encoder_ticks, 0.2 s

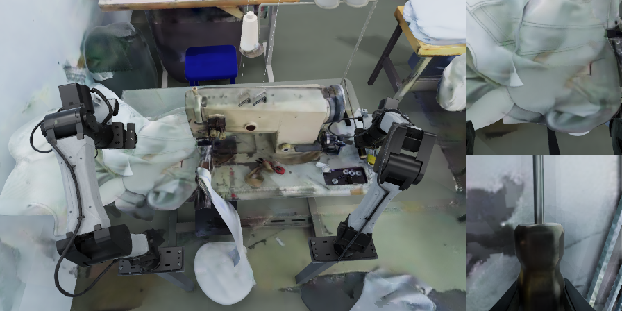R joints -25 111 74 -38 -6 -20, 374 -469 32, 26 -1 -96, -9 -100 -1, 27. L joints 13 77 98 -84 7 12, 274 351 307, 46 -2 -89, -2 -100 1, 98. Camera -191 34 963, 51 -1 -86, -6 -100 -2
1758,3312,2887,1611,1978,1826,27,2191,2925,3162,1091,2124,2181,98

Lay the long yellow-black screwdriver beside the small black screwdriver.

1756,3332,2879,1640,1983,1823,41,2191,2925,3162,1091,2124,2181,98
